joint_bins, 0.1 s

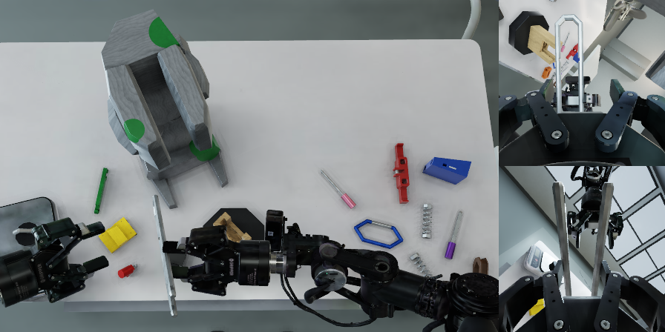R joints 41 -7 7 76 -9 28 8, 242 152 258, 1 100 0, 62 -1 79, 54. L joints -10 86 -30 -102 10 -49 -18, 262 260 280, 43 -81 -40, 63 -5 78, 72. Camera 141 18 1183, 28 1 -96, 2 -100 0

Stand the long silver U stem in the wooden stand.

124 134 128 126 131 127 129 38 129 129 130 125 127 124 133 205
